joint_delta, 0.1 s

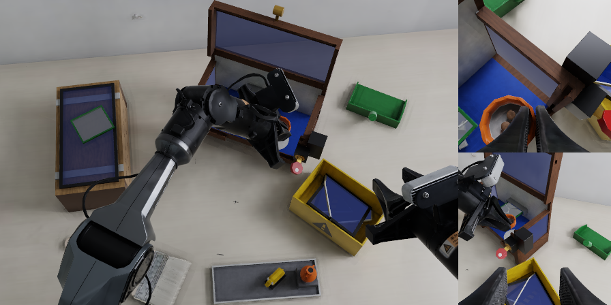R joints 15 45 -35 0 25 0, 262 -236 274, 85 22 -48, 24 -97 -1, 42. L joints -33 145 -133 -33 59 55, 441 -121 123, 12 -63 -77, -98 -21 1, 6. Camera 4 33 950, 44 -6 -89, -13 -99 0

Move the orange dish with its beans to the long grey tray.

R500500500500500500501 L514384662475450475494
